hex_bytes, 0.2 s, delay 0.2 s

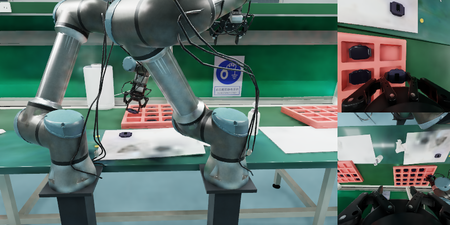R 246 67 1112, 1 88 48, -100 2 -2, 87. L -207 451 1346, -30 95 -2, -95 -30 -7, 61. Camera 503, 0 33 95, 100 0 0

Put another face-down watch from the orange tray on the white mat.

800800800800800800009A717447CF8E87F57FE7C0
